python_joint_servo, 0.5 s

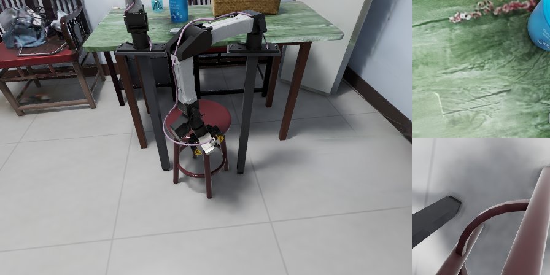R joints 133 179 87 -15 -13 -74, -208 -60 -338, 4 -36 -93, -42 84 -34, 94. L joints 12 77 97 -82 7 11, 280 268 314, 47 -2 -88, -2 -100 1, 94. Camera -982 -116 427, 73 7 -68, 7 -100 -2
right.servo_j([2.325, 3.123, 1.520, -0.269, -0.221, -1.298])
right.gripper.move(0.094)
left.servo_j([0.208, 1.348, 1.693, -1.436, 0.115, 0.192])
left.gripper.move(0.094)

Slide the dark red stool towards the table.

right.servo_j([2.304, 3.120, 1.499, -0.265, -0.213, -1.309])
